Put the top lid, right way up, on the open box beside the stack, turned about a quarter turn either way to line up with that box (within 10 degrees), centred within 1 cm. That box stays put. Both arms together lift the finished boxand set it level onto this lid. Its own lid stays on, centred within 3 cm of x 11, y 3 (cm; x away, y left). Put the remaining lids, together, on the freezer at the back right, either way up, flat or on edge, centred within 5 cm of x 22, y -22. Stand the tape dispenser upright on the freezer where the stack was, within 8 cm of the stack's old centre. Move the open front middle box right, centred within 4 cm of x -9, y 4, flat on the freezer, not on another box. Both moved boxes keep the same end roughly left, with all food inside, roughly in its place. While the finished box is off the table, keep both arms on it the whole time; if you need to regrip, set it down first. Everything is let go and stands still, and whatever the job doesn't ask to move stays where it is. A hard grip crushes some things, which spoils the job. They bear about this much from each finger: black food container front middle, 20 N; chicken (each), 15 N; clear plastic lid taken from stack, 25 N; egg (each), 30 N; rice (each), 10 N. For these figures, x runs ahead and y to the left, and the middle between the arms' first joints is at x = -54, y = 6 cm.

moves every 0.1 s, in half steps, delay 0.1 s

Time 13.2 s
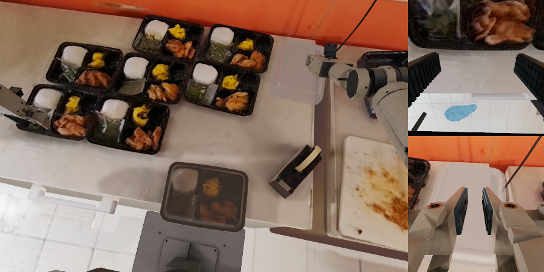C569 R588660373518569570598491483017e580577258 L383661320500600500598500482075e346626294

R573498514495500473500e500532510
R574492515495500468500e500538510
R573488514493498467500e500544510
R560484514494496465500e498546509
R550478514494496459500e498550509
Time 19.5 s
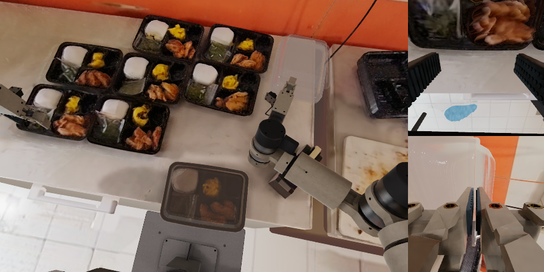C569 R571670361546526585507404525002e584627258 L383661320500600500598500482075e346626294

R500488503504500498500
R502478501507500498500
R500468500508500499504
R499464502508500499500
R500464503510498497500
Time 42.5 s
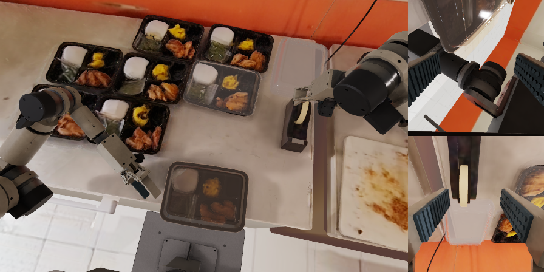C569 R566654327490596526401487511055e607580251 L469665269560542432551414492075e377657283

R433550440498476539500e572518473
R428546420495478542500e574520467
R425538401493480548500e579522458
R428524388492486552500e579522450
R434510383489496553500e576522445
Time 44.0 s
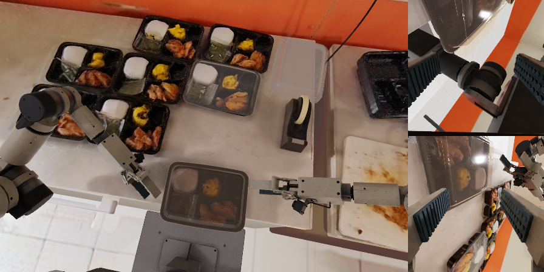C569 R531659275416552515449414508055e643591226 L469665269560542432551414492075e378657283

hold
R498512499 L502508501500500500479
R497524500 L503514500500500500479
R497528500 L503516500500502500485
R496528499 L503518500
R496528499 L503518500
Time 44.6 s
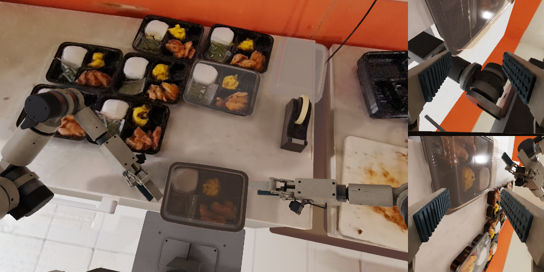C569 R530665275416551515449414509055e643594227 L470669269560542432551414492055e378657283

R496528499 L501518498
R498524499 L500514500
R498524499 L502514501
R496526499e492508514 L503518500
R496528499e492508514 L503518500
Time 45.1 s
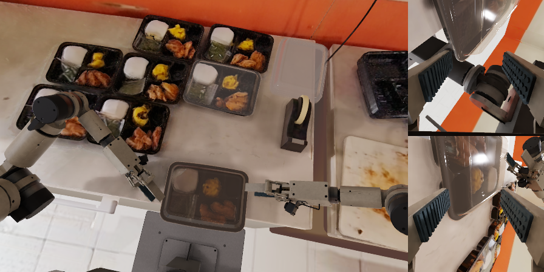C569 R529672275416551515449414509055e642598230 L470673269560542432551414492055e378659281

R497528500 L503518500
R496528499 L503518500
R496526499 L503518500
R497522500 L501514498
R490510503 L508506499
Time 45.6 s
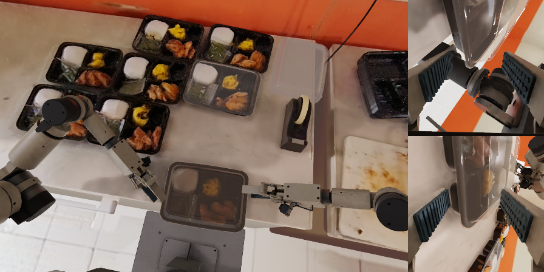C569 R529679275416552515449414509055e640601232 L471678269560542432551414492055e379660280

R483502502 L517502498
R482500501 L518500496
R482500501 L518500496
R494500501500498500470 L506500502500502500470
R507500498500498500470 L493498505500502500470
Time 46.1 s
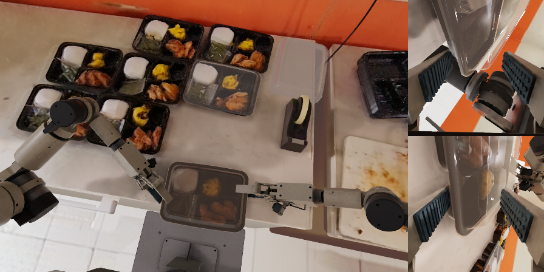C569 R525679276416552514449414508046e638601235 L474678269559542432551414492046e381660280

R510500500500500500479 L492500504500500500479
R508502499500500500491 L493502505500498500490
R506502499500500500493 L496502502500500500492
R503500500500502500493 L497502500500500500492
R500492500500502500493 L498492499500500500494
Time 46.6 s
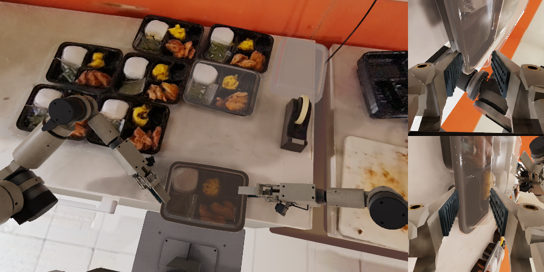C569 R527679275415551515449414508033e639601234 L473678270560542432550414492032e381659281

R500482500 L498484499499500502494
R502480501 L500480500499500502494
R502480501 L500480500500500500504
R506468525501504498490 L503468525506494499500
R510456549504506498490 L508456552508488499500
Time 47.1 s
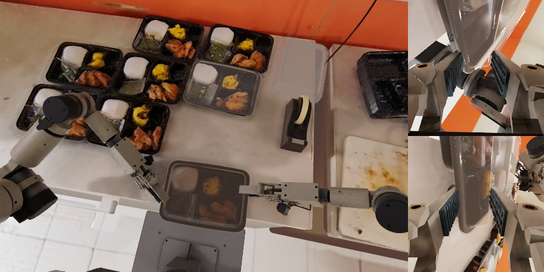C569 R527673278416552516449414509033e639597233 L473672272561543434551414491031e381657283

R510452556506508499490 L510452559508488499500
R510452556504508501490 L511452557508488499500
R511450554503508500490 L511452557508486499500
R510450556504510498504e489462501 L510452559508486499500
R505472532503506500500 L505472532506492499500
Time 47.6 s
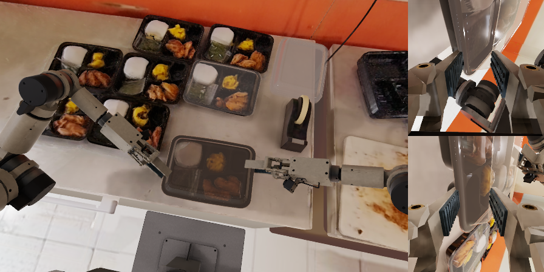C569 R530660293418552525449414510033e638591233 L476659288569547445551414491031e381650288

R501494506500500500490 L501494506
hold
R500500500500500500504
hold
R501500511503502500490 L503500512502498501500
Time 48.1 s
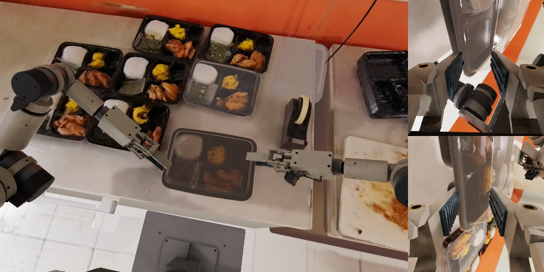C569 R530659293418551525449414510032e637589233 L476659289570547446551414490031e381648290

R506500522 L506500525503496500500
R506500525501504498504 L506500528504494498500
R505500527503504500500 L503500528504494498500
R505500527502504501490 L503498528503494500500
R505500527502504501490 L506498528504492501500
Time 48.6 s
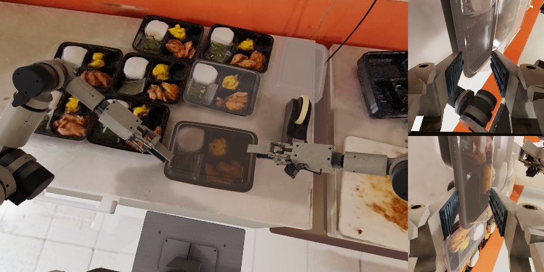C569 R532659300419551529450414510032e636589235 L477659296573549451551414490030e381646290

R505500527501504498490 L506500528506492499500
R504500518501504498504 L504500521
R504500518 L504500521503496500500
R504500524502504501490 L506498525504494498500
R503500525503504500490 L505498527504494498500
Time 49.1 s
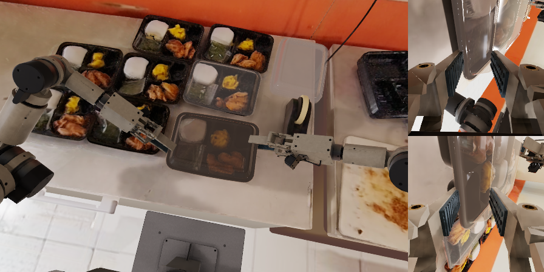C569 R533659307420551533450414511032e635590236 L479659303576550458551414490030e381645291

R503500525501504498504 L503500528504494498500
R505500527503504500500 L505500529504494498500
R506500525503504500490 L506498528504494501500
R506500525501504498490 L506498528504494501500
R502500520500504500504 L505500519
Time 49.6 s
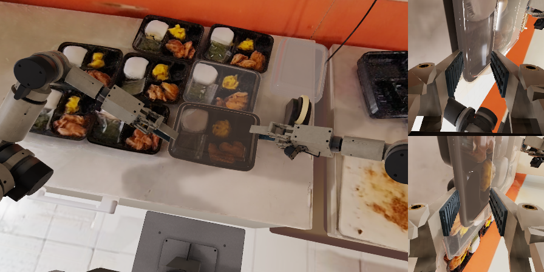C569 R534659313422551537449414511032e633591238 L480659310578551464551415489030e381643292

R502500520 L504500518504496498500
R504500524502504501490 L506498525504494498500
R503500525 L505500527504494498500
R504500524501504498490 L506498528504492498500
R503500525501504498504 L506498528504494498500
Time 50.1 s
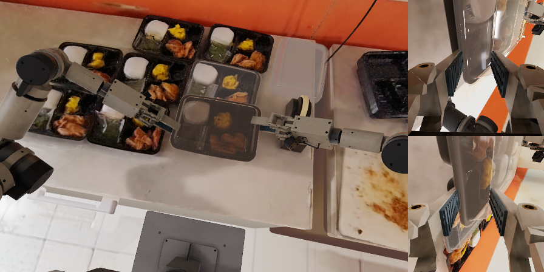C569 R536659320423550540450414512032e631592240 L481659317581551470550414489030e382642293

R503500525503504500500 L505500527503494500500
R505500527503504500490 L505498527506494499500
R504500518 L504498521503496500500
R504500518501504498504 L504500521503496500500
R504500524 L506498525504494498500
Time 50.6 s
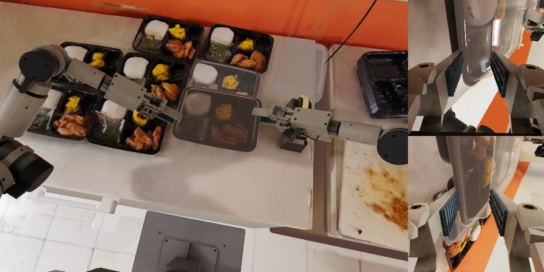C569 R537659326425550544450414512032e629593242 L482659324582552476551415488030e382641293

R503500525503504500490 L505498527504494498500
R505500527 L505498527506494499500
R506502525500504500490 L506498528506494499500
R505500527503504500504 L506500528504494498500
R503500525502504501500 L505500527504494498500
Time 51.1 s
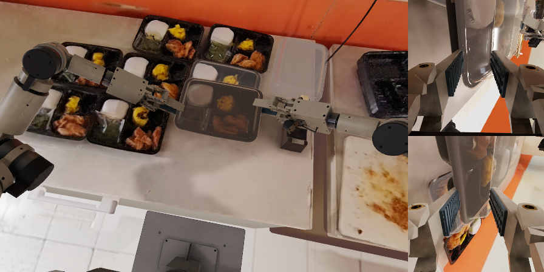C569 R538659333427550547450414512032e627594244 L483659331584552483550414488030e383640294

R502500517500504500490 L502498520
R504500518 L504498521503496500500
R504500524502504501504 L505498527504492498500
R503500525503506500500 L505498527504494498500
R503500525501504498490 L505500527506494499500
